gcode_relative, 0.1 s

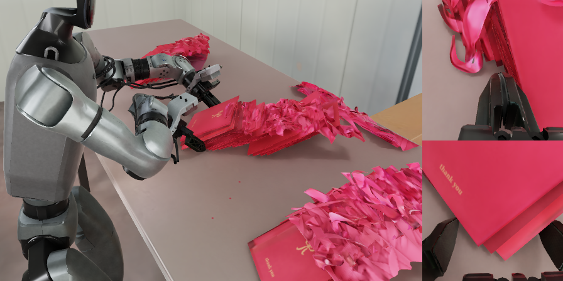R 247 118 11, 60 36 -71, 50 -86 -1, 82. L 339 233 29, 61 -59 -53, -69 -72 1, 0. Camera 170 -725 522, 13 85 -52, 99 -15 0

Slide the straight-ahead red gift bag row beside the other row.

T1 G91 G1 X2.0 Y0.0 Z0.8
T2 G91 G1 X1.9 Y-6.7 Z-0.7 A-0.1 B0.0 C-0.2 S0.0
